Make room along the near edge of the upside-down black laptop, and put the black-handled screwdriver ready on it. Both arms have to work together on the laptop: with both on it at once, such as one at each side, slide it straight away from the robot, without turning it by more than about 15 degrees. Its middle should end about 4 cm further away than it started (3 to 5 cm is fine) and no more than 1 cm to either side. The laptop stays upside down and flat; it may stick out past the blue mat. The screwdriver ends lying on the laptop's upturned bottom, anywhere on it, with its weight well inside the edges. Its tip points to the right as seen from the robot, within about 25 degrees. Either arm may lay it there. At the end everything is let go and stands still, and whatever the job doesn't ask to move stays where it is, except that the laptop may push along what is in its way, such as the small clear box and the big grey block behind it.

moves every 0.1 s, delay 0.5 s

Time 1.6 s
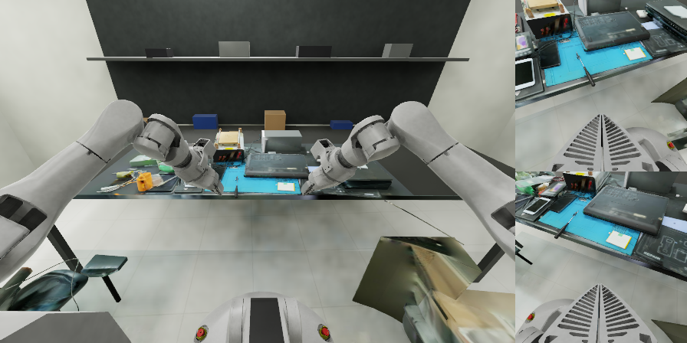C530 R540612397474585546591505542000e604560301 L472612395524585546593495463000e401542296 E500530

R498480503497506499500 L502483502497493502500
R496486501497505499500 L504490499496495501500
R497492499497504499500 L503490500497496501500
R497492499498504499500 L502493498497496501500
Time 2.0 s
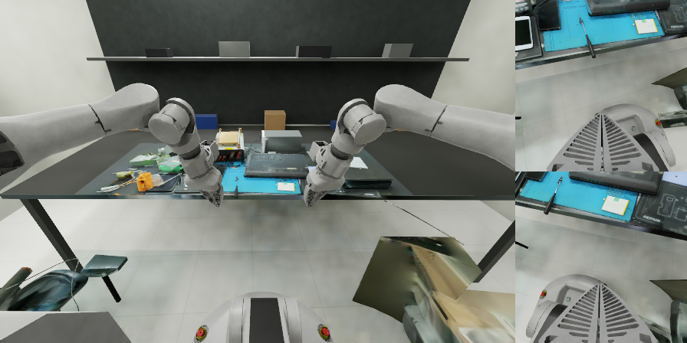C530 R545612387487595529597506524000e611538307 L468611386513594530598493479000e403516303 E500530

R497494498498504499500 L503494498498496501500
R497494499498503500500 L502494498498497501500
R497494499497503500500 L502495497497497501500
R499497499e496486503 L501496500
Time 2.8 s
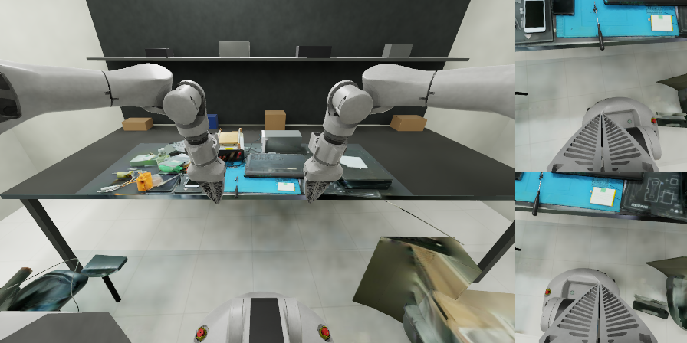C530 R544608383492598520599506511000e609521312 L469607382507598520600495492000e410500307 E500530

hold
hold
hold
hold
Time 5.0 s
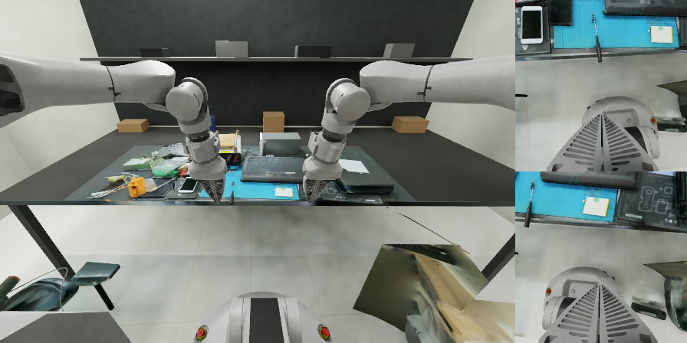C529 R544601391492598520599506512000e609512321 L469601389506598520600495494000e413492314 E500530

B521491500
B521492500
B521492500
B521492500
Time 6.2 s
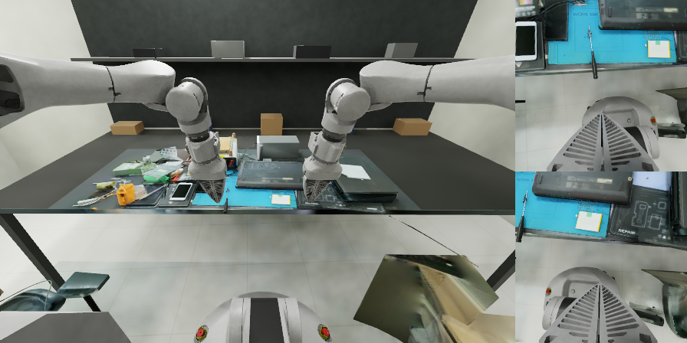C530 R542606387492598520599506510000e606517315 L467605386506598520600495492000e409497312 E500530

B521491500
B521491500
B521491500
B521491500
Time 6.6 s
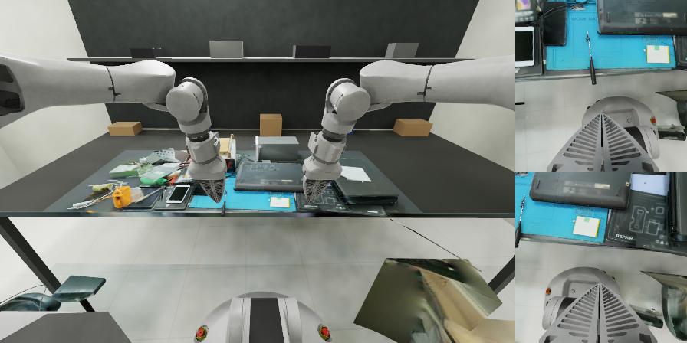C530 R542608388493598520599506510000e606520316 L467608387507598520600495492000e410500313 E500530

B521492500
B521492500
B521492500
B521491500
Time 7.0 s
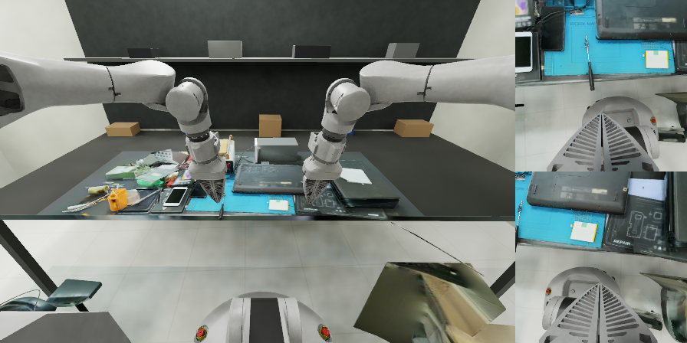C530 R544607389492598520599506510000e608518318 L469606389506598520600495492000e411498315 E500530

B521491500
B522491500
B522491500
B522491500
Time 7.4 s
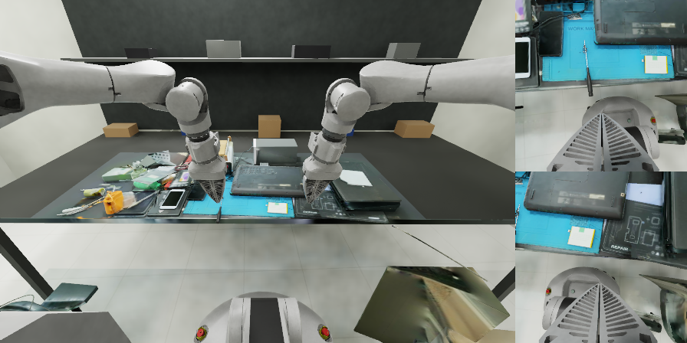C530 R542607387492598520599506510000e606519316 L467607387506598520600495492000e410499313 E500530

B521492500
B521492500
B521492500
B521491501
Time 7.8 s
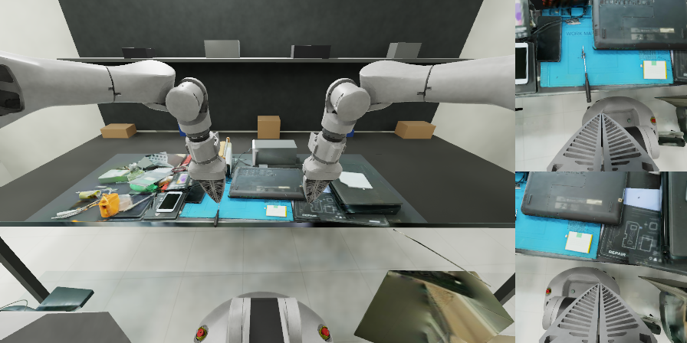C530 R543611392493598520599506509000e606522319 L468610391507598520600495492000e410502318 E500530

B521491500
B521491500
B521491500
B521492500
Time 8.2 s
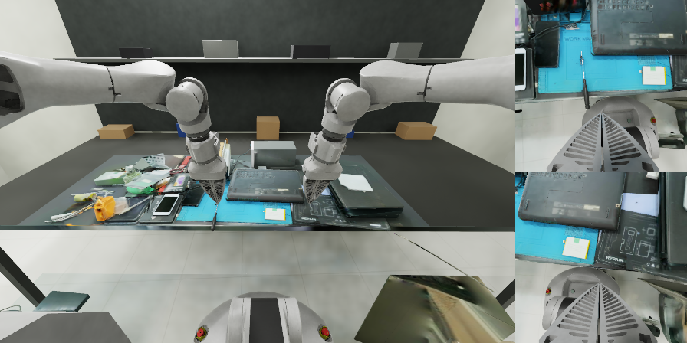C529 R542605388493598520599506510000e606516316 L467604388507598520600495492000e409496314 E500530

B521492500
B521492500
B521491500
B521491500
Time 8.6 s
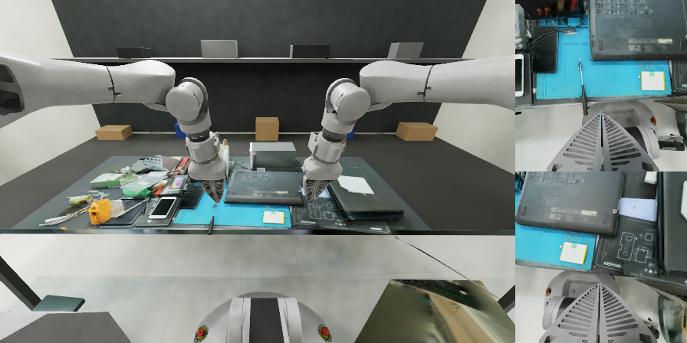C530 R545607386492598520599506512000e610519316 L470607384506598520600495495000e414499309 E500530

B521491500
B521491500
B521491500
B521492500
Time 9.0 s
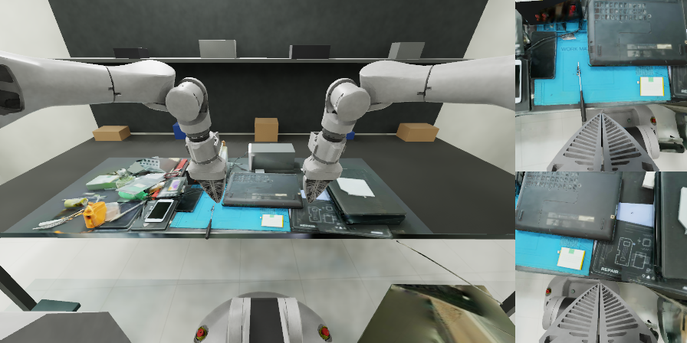C530 R544608391492598520599506510000e609519319 L470607390506598520600495493000e412499315 E500530

B521492500
B521492500
B521491500
B521491500
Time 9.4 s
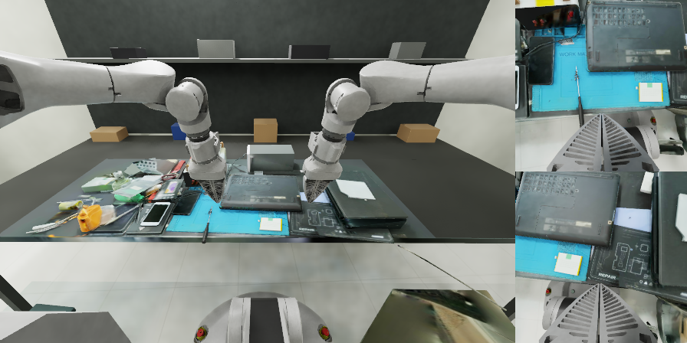C530 R544604387493598520599506509000e607515315 L469604387507598520600495492000e411495314 E500530

B521491500
B521491500
B521492500
B521492500
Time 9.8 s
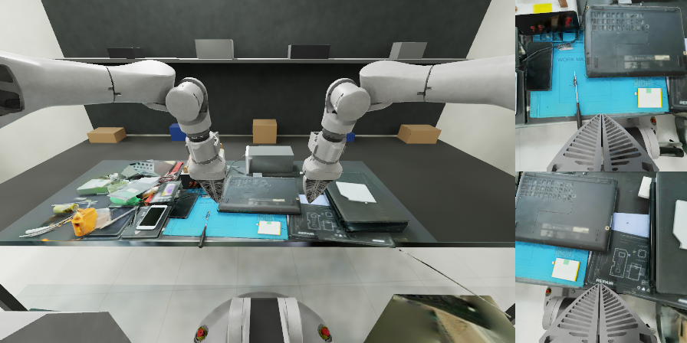C531 R544609387492598520599506510000e608520315 L469609386506598520600495493000e411500312 E500530

B521492500
B521491500
B521491500
B521491500
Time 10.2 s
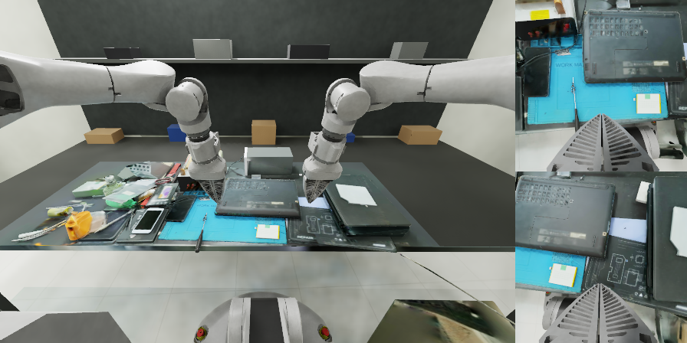C530 R543608388492598520599506510000e606520316 L468608388507598520600495492000e410499314 E500530

B521491500
B521491500
B521492500
B521492500
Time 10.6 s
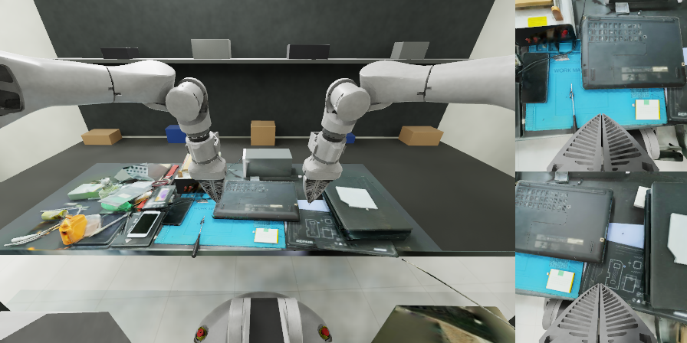C530 R543608387493598520599506509000e606519314 L468608387507598520599495491000e410499313 E500530

B521492500
B521491500
B521491500
B521491500
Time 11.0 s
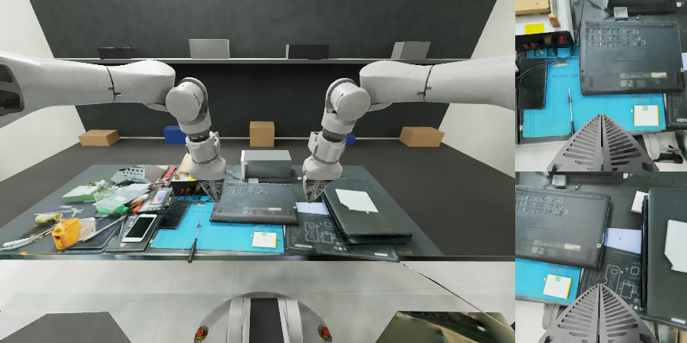C530 R544609387493598520599506509000e607520315 L469608387507598520600495492000e411500313 E500530

B517493500
B512495500
B508497500
B504498500
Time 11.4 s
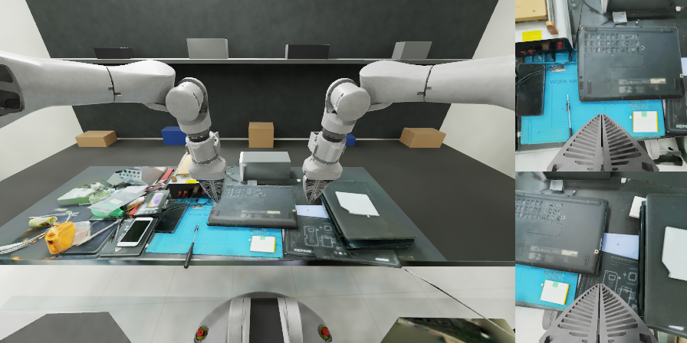C529 R542604391493598520599506509000e606515319 L467603391507598520600495492000e409495317 E500530

hold
hold
hold
R494508497500500502500 L499509498500501498500
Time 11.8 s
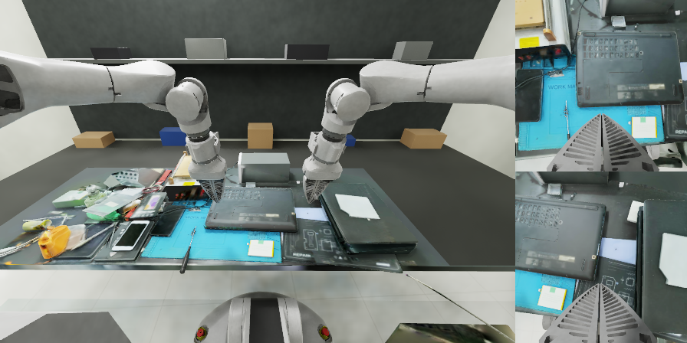C530 R547608384493598520599506510000e610520312 L472608384507598520600495492000e414499309 E500530

R488517494500501504500 L497518496500501497500
R483527491499501506500 L494527493499502496500
R480530489499501507500e503503497 L494530492499503495500e492505496
R479532488499501507500e503502497 L494533491499503494500e492505496
R487514497500500504500 L496515498500501496500
R488514496500500503500 L496514498500500497500
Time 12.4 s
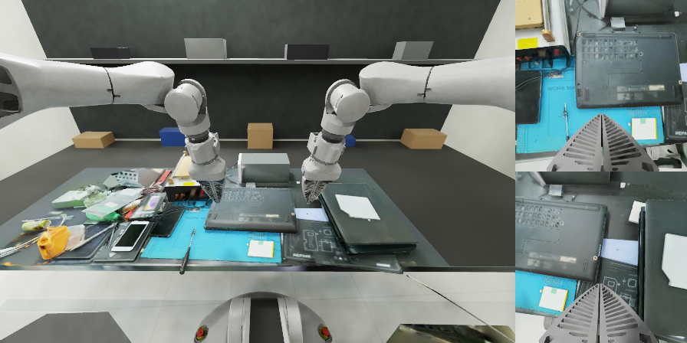C530 R544611383490597520599508509000e611520311 L471611383508597521599493492000e413501309 E500530

R487521493499501504500 L495521495499501497500
R486523490499501505500 L495523493499502497500
R490519492499500504500e501505499 L496519494499501497500
R493516493e500502500 L497515495
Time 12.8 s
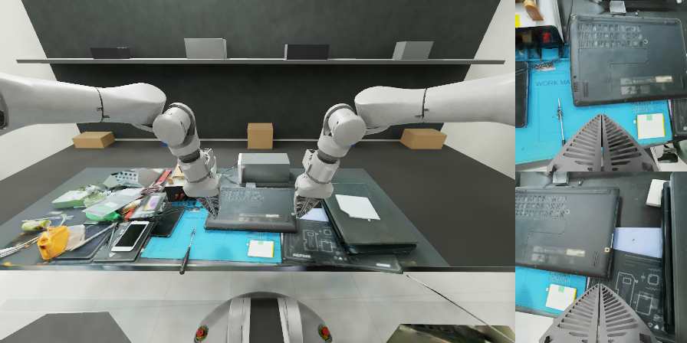C530 R537621380482596519598517508000e612523310 L470621381516597520598486488000e409504307 E500530

R495507499500500501500 L498509497499501499500
R495506499 L498508498
R495508496499500502500 L498508498500501499500
R495509496 L499507497
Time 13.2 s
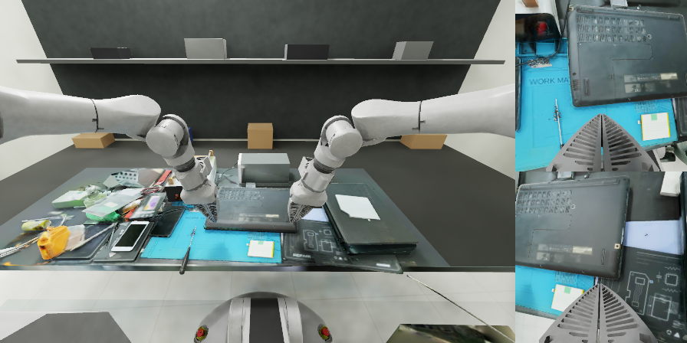C530 R532628377476595518597523507000e613526310 L468628379520596519598482487000e408507306 E500530

R498508497 L499506497500500498500
R498508497500500501500 L500506498
R497507497 L499506499
R497508496 L500506499500501499500
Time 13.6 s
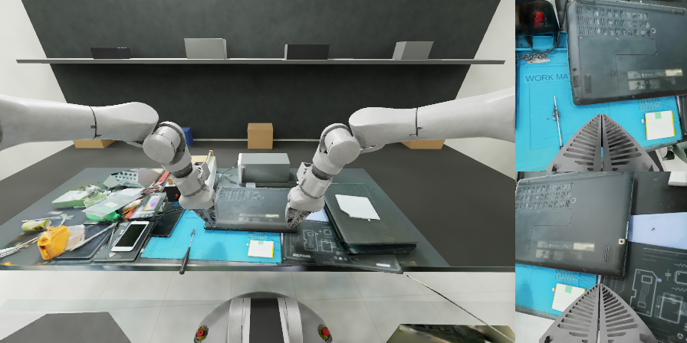C530 R530630376474595518597525507000e612527310 L467631379521596518597481486000e407509306 E500530

R499506497500500501500 L500504499
R499504497 L499502499
R501503498
R501503498
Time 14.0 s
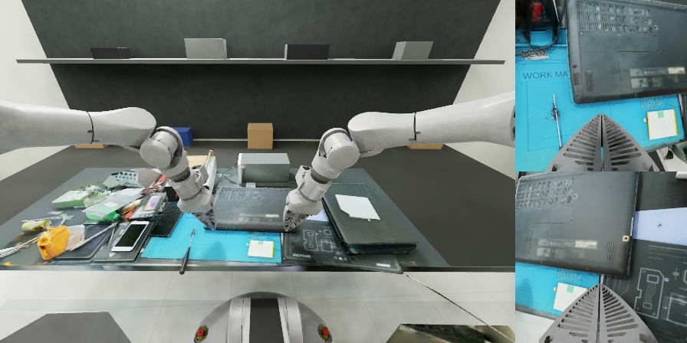C530 R528632376473594518596527506000e612528310 L467633378523596518597480486000e406510305 E500530

R501503499
R501503499
hold
hold
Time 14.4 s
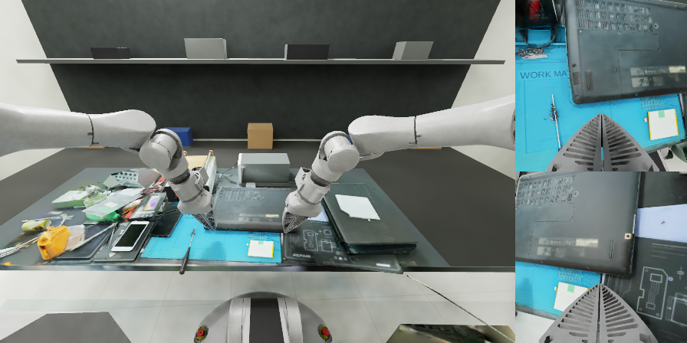C530 R528633375472594518596528506000e613529309 L467634378523596518597479486000e406510305 E500530

hold
hold
R500506501 L500507501
R500513502 L500513502
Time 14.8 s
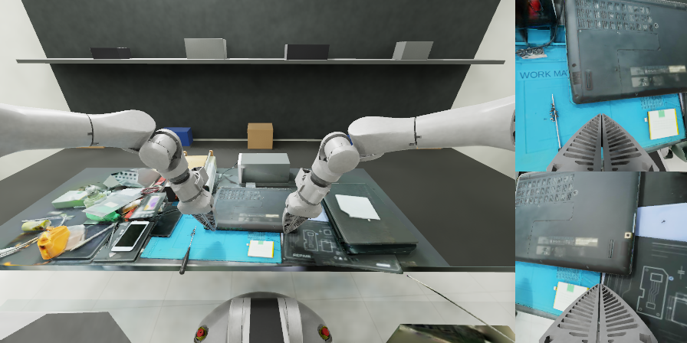C530 R528634375472594518596528506000e613529309 L467634378524595518597479485000e406511305 E500530

R500518504 L502518504
R500520505 L502521505
R500514506 L502516507
R500508507 L502509508
R499503508 L502504508
R499501507 L502502506
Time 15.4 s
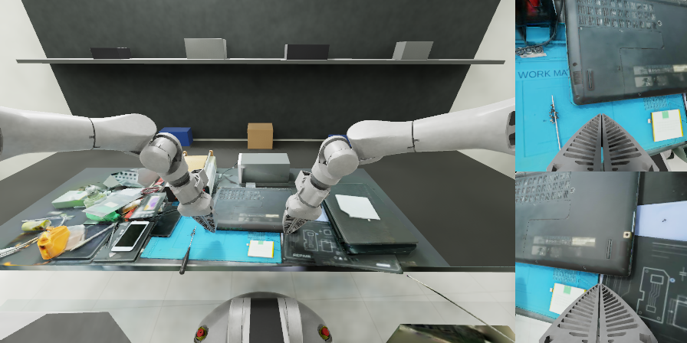C530 R528638376472594518596527506000e612531310 L467638379524595518597479485000e407512307 E500530

R499499508 L502500507
R499498512 L502500509
R499497515 L502499513
R499496516 L501498516
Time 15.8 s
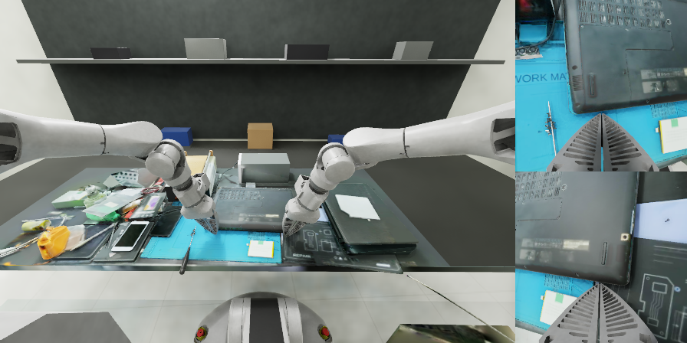C530 R529642379472594518596527506000e610533311 L467642382524595518597479486000e410515309 E500530

R499496516 L502498516
R499496517 L502498516
R498496516 L502498515
R498496516 L502498516
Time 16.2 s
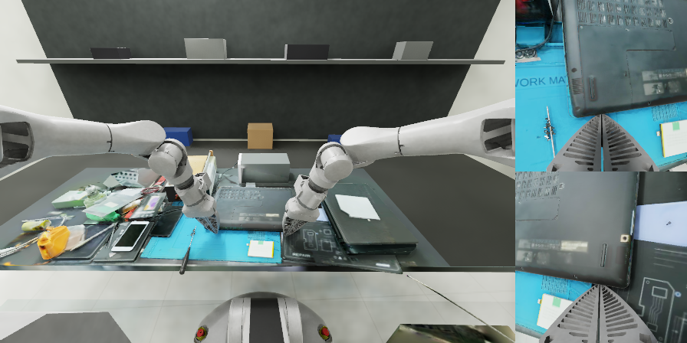C530 R529643381472595517596527507000e607533313 L467643384524596517597479485000e413515311 E500530

R498496515 L502498514
R498496514e491506504 L502498513
R498494503e500504499 L501496503
R497493494 L501494495
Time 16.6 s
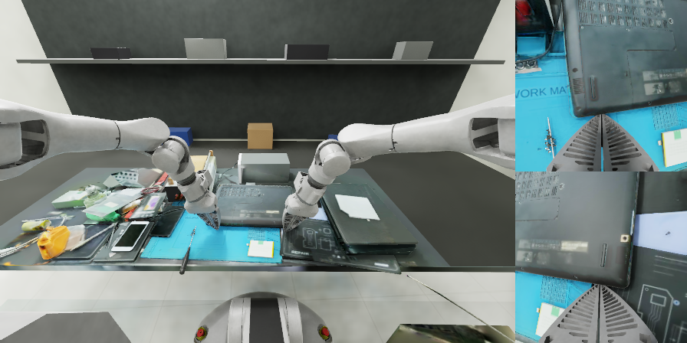C530 R529643386472595517596527506000e604534315 L467643389524596517597479485000e417515314 E500530

R498494490 L501493491
R498485493 L501486493e486498491
R498477494 L500479493e485495490
R498481498 L499488492
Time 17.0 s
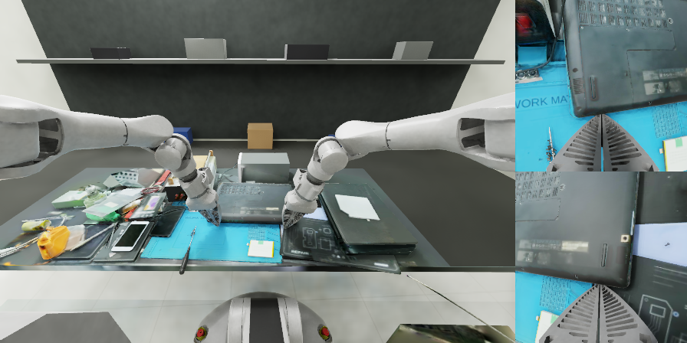C530 R529642390472594518596527507000e602535315 L467642392523596517597479485000e419515315 E500530

R498489502 L500495497
R498495502 L502497500
R498495502 L502497500
R498495502 L502497500
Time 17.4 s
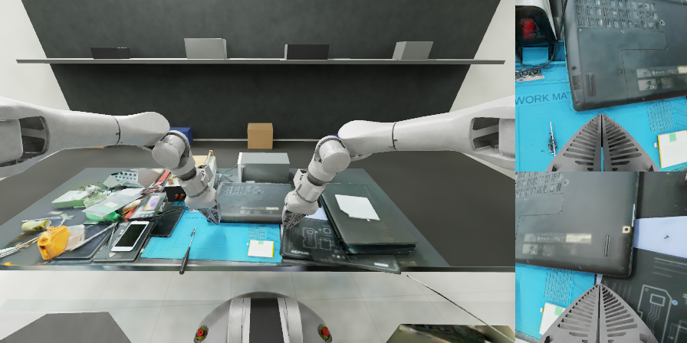C530 R529639385472595517596527506000e605534314 L468637389523595518597479485000e415514313 E500530

R498495502 L502497501
R498497501
R499498501
hold
hold
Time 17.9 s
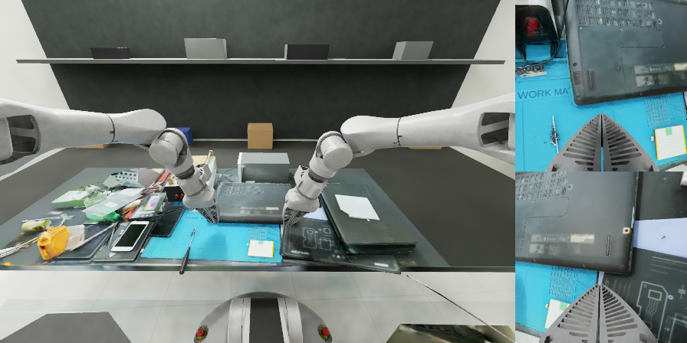C530 R529637385472594518596527506000e606532313 L467637388523596518597479485000e413514312 E500530

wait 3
R503495498 L495498492499499501538
R506490497 L490497483499497502538
R510485495 L484496475499495504528
R512482494 L480496470499494504506
R512483495 L482496472499495504500
R512481495500500500540 L482498472498495504500
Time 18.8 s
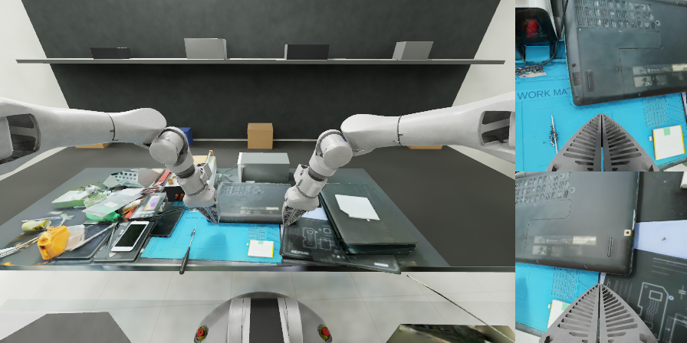C530 R529635385472594518596527506000e607531313 L467636387523596518597479486010e412513310 E500530

R514479493500500500540 L482499470498495504500
R515477493500500500538 L480500468499494504500
R513481495500500500515 L482501471499494504500
R510485496500500500507 L486502475499495503500
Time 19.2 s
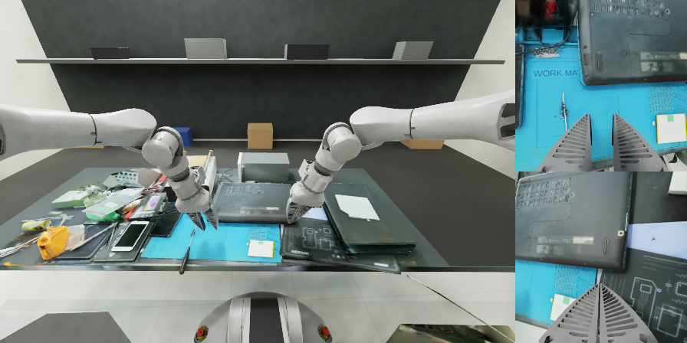C530 R533629384472594518596527506000e611528311 L461634376517597517599485493037e405511304 E500530

R508489496 L489503480499496502500
R506492496 L490503483499497502500e496492492
R505494497 L492502487e498489495
R503496497 L498495498
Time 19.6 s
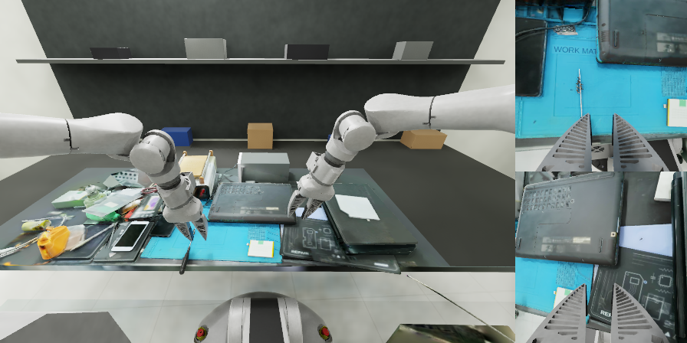C530 R538621381472594518596527506048e615525308 L455634364509598516600491500037e398511297 E500530

R503497497 L498497498501498500500
R503497497 L497502494
R503497497 L496502493499499501500e502491500
R502498497 L496502493e504488502
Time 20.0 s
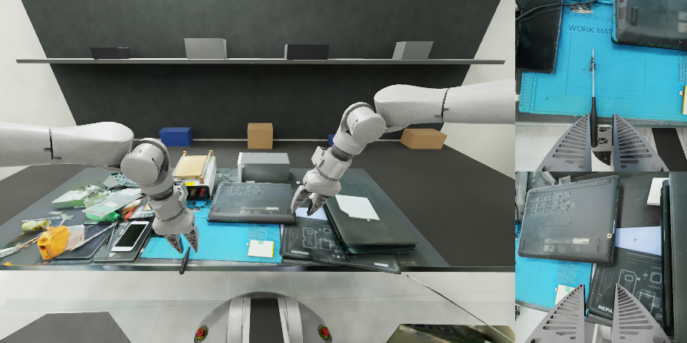C530 R540617380472594518596528506049e617523306 L450636356506599514600494504037e395510293 E500530

R502498497 L499496501501499501500
R503498497 L499498499
R502499498e500493500 L498501495
R501500498e500493500 L498502496e502493500
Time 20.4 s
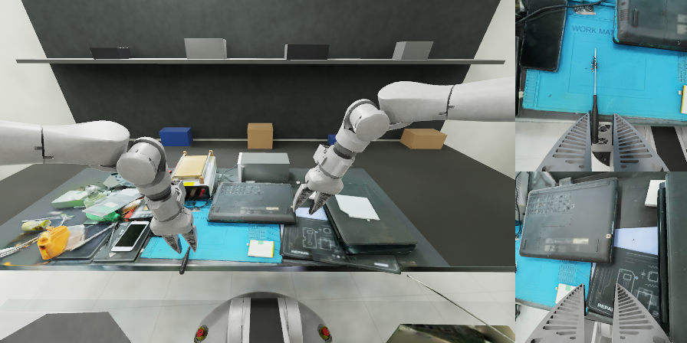C530 R541615380472594518596528506049e618523305 L449636353504599513600495506037e395508292 E500530

R499498501 L498501499e503493501
L502496505
R500502498 L502499503
R500502498
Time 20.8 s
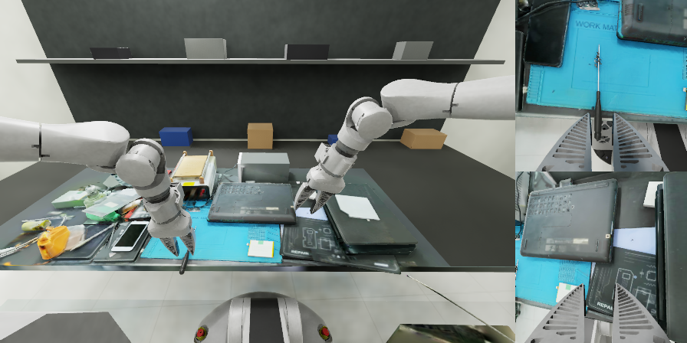C530 R543615379472594518596527506049e618522305 L449635353504599514600495506037e395505292 E500530

L500502499
L499502498
L499501499
hold
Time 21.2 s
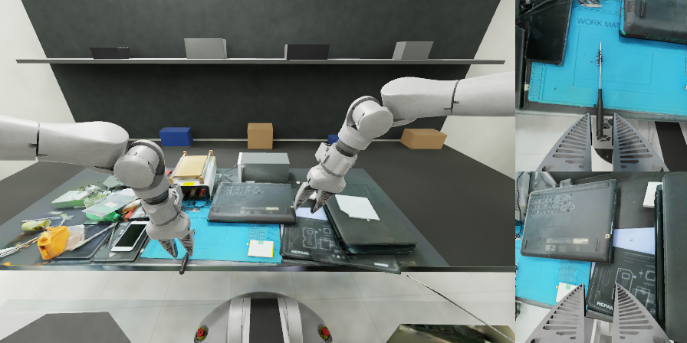C530 R542614379472594518596527506049e618520305 L448635353503599514600496506037e396504292 E500530

hold
hold
L498508500500500502500
L497516501500502504500
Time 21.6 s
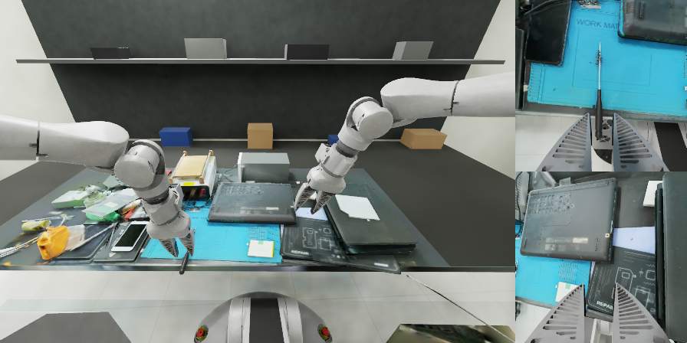C530 R542615379472594518596527506049e619520305 L448635353504599514600496506037e396504293 E500530

L498519499500502504500
L500518498
L500513498e510495510
L500509499e510491509
L502498508
L501499504
